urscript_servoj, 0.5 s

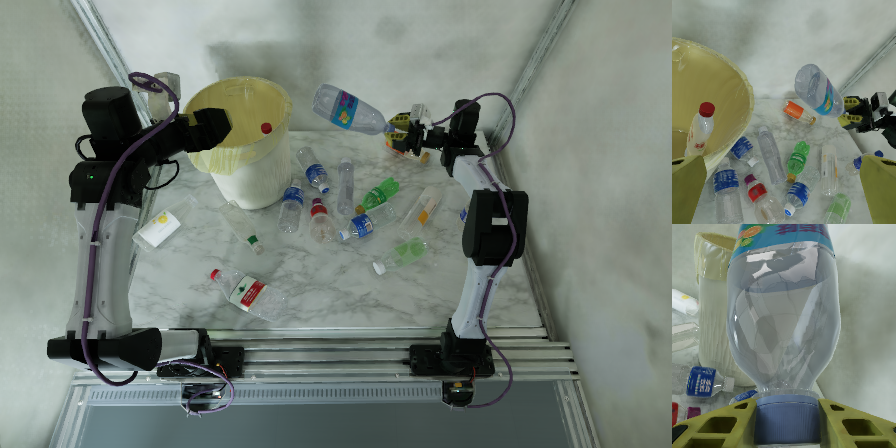R joints 0 118 91 14 -75 -29, 513 -163 279, 30 95 -6, 92 -27 29, 29. L joints 1 75 100 -44 32 -17, 354 212 470, 79 -54 -28, -39 -80 46, 79. Camera -168 -10 963, 51 -2 -86, -1 -100 1
servoj([0.0035, 2.0668, 1.5939, 0.2515, -1.3102, -0.5004]) # right
rq_move(176) # right
servoj([0.0236, 1.3074, 1.7411, -0.7638, 0.5653, -0.3048]) # left
rq_move(38) # left

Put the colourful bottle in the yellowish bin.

servoj([0.1194, 1.9869, 1.4894, 0.7599, -1.2512, -0.1253]) # right
rq_move(255) # right
servoj([-0.0018, 1.2919, 1.7304, -0.7062, 0.5876, -0.3815]) # left
rq_move(35) # left
